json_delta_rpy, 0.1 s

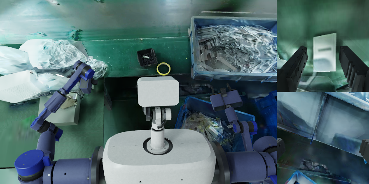R 437 -435 95, 93 -1 -37, 10 -95 29, 82. L 510 355 17, 0 0 -100, -100 8 0, 33. Camera 14 59 1218, 35 -1 -94, -4 -100 -1

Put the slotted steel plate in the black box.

{"left": {"position": {"x": 0.0, "y": 0.0, "z": -1.2}, "grip": 0.38}}
